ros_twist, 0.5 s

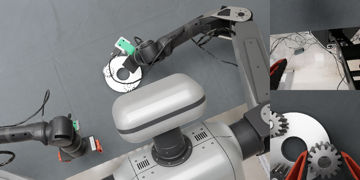R 383 -44 57, 29 18 -94, 50 -87 -1, 42. L 129 229 166, -29 -4 -96, -11 -99 7, 97. Camera 67 83 1316, 16 -7 -98, -40 -92 0

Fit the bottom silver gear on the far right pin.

right_twist: {linear: {x: 0.000, y: -0.002, z: -0.006}, angular: {x: 0.00, y: 0.00, z: 0.00}}
right_gripper: {position: 0.028}
left_twist: {linear: {x: 0.000, y: 0.000, z: 0.000}, angular: {x: 0.00, y: 0.00, z: 0.00}}
left_gripper: {position: 0.097}
